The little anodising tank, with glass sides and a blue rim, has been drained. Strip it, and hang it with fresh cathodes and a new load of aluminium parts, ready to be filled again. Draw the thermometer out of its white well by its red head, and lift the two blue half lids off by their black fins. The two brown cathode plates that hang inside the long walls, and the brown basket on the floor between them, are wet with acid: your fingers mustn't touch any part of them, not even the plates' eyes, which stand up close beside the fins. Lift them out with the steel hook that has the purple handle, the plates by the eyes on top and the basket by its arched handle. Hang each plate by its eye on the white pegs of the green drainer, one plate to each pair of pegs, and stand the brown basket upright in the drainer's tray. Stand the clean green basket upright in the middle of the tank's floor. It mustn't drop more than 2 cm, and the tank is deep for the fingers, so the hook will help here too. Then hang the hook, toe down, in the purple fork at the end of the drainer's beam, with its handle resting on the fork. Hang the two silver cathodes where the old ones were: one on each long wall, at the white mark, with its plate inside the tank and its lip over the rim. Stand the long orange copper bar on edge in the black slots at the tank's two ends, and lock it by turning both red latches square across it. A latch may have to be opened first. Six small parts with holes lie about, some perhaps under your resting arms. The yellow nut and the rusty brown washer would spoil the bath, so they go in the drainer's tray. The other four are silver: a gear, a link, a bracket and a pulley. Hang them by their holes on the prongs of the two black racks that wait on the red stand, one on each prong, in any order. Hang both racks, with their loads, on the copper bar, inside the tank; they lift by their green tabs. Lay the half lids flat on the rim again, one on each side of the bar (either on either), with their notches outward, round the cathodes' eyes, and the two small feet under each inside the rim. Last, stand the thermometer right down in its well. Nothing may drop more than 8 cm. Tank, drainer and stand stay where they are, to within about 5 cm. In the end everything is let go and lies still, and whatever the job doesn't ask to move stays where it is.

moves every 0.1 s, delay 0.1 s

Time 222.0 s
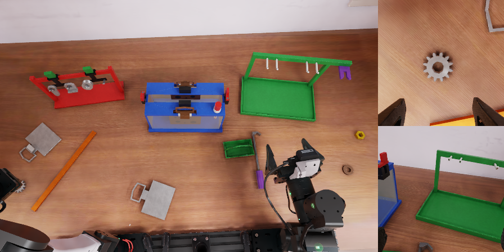C569 R566657304486513598598490516091 L370683274480596518567500574056

L497500502
L497500502
L500512502500500499500
L502525502499500497500
L503536503499500496500
L506541501498499494500
L505536501498499495500
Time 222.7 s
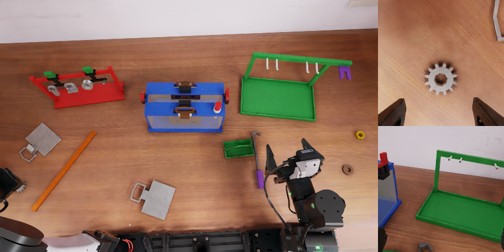C569 R566657304486513598598490516091 L368690275479596518567500574056

L505527501499499496500
L505523500499499497500
L506521500499500497500
L506520500498500496500
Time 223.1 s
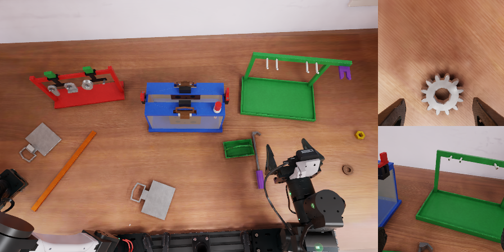C569 R566657304486513598598490516091 L366696276479596519566500575056

L507519499498500496500
L503510500499500498500
L499502501500500500500
L501502501
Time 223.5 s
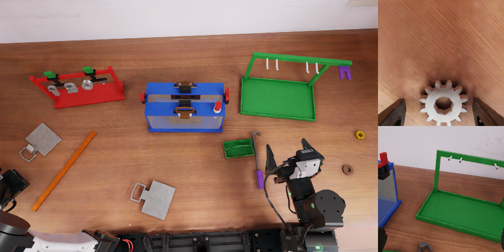C569 R566657304486513598598490516091 L366698276479596518566500575056

L501502501
L501502501
L501502501
L501502501
L501502501
L501502501
L501502501
L501502501
L501502500
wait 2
L501502501
L501502500500500500460
L501502500500500500460
L502502499500500499463
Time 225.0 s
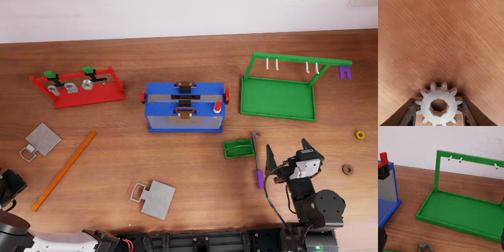C569 R566657304486513598598490516091 L365698276479596518566500575038

L502502499500500499463
L502502499500500499463
L501484504502501501490
L499465509504501503490
L510462516508503505490
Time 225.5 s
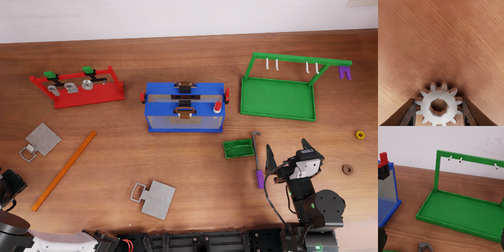C569 R566657304486513598598490516091 L367697276482597517566499575038

L517460524512504510490
L523468523513504509490
L533480522513505505490
L534485524514505505490
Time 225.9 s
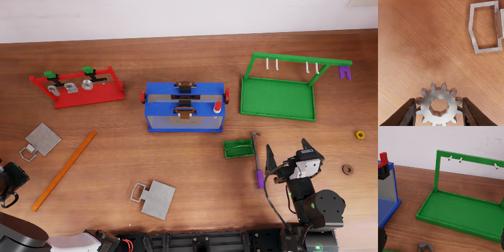C569 R566657304486513598598490516091 L372689283473592528570499572038

L536484528515505506490
L536482530516505508490
L536482529515504508490
L534484524514503507490
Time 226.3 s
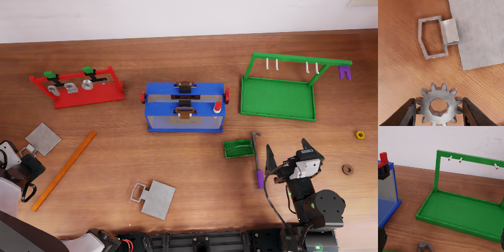C569 R566657304486513598598490516091 L383685294467584543575496566038

L533485523513503506490
L532485522513503507490
L531486522513503507490
L531486521514502507490
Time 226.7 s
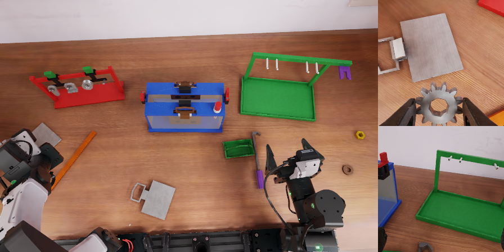C569 R566657304486513598598490516091 L394681305464573558581493559038

L531486521514502507490
L530486520513502507490
L529489520512501507490
L529491520511501507490
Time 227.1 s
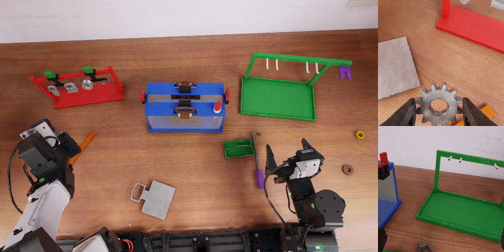C569 R566657304486513598598490516091 L405677315463559571585491552038

L527495517510501507490
L526499516508500507490
L526499516508500507490
L525496517509501508490
